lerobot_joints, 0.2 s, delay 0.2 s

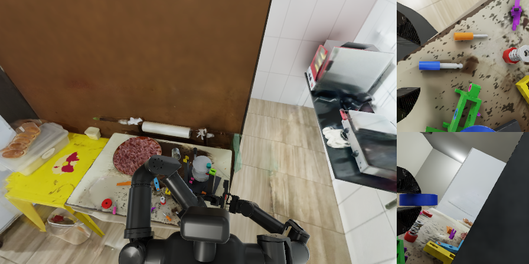R joints -26 -45 57 -102 -95 19 31, 364 58 139, 17 98 5, 49 -4 -87, 18. L joints 68 174 59 -140 -108 -74 6, 251 96 70, 18 19 -96, 72 -69 0, 59. Camera -121 26 1207, 68 1 -73, 4 -100 2
{"right_j1.pos": -25.8, "right_j2.pos": -44.8, "right_j3.pos": 57.0, "right_j4.pos": -101.7, "right_j5.pos": -95.4, "right_j6.pos": 18.9, "right_j7.pos": 30.9, "right_grip.pos": 17, "left_j1.pos": 67.6, "left_j2.pos": 174.0, "left_j3.pos": 59.2, "left_j4.pos": -139.7, "left_j5.pos": -107.7, "left_j6.pos": -73.7, "left_j7.pos": 6.2, "left_grip.pos": 56}

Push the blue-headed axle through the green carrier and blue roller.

{"right_j1.pos": -25.8, "right_j2.pos": -44.8, "right_j3.pos": 57.0, "right_j4.pos": -101.7, "right_j5.pos": -95.4, "right_j6.pos": 18.9, "right_j7.pos": 30.9, "right_grip.pos": 0, "left_j1.pos": 68.9, "left_j2.pos": 174.4, "left_j3.pos": 57.9, "left_j4.pos": -138.9, "left_j5.pos": -108.6, "left_j6.pos": -73.6, "left_j7.pos": 5.6, "left_grip.pos": 40}
